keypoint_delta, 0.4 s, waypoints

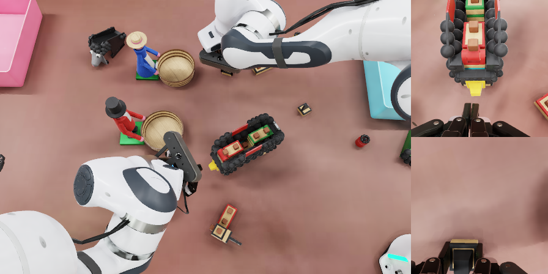R 56 877 581, -1 100 1, -94 -1 34, 31. L -41 796 219, 51 81 30, 46 3 -89, 1. Camera 896, -2 93 36, 100 2 0

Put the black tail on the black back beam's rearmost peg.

R503465499470501509529501490 L500500500498500504502501496
